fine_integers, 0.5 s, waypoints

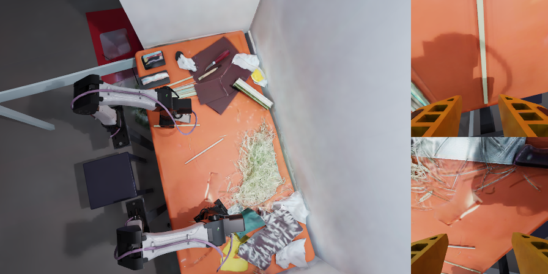R 322 -252 116, -1 17 -98, -93 -37 -5, 67. L 251 177 69, -9 0 -100, -29 -96 3, 39. Camera 340 -128 1067, 5 18 -98, 96 -27 0
32174,-25154,11604,-24832,16803,1613,6693,25084,17708,6909,30861,-4646,-1362,3867

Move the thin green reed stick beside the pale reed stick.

31812,-24774,12437,-24284,17180,1802,6822,27564,16171,3741,31164,-3988,-108,3754
